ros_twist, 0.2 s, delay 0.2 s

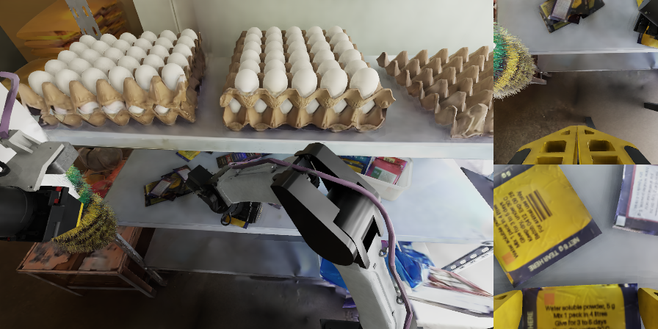R 370 -4 13, 44 -26 -86, -51 -86 0, 79. L 215 265 302, 46 -10 -88, -21 -98 0, 0. Camera -4 5 598, 68 -6 -73, -14 -99 -4

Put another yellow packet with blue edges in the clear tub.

right_twist: {linear: {x: 0.015, y: -0.012, z: 0.070}, angular: {x: -0.17, y: -0.38, z: -0.10}}
right_gripper: {position: 0.073}
left_twist: {linear: {x: 0.082, y: -0.061, z: -0.062}, angular: {x: -0.02, y: -0.33, z: 0.13}}
left_gripper: {position: 0.000}
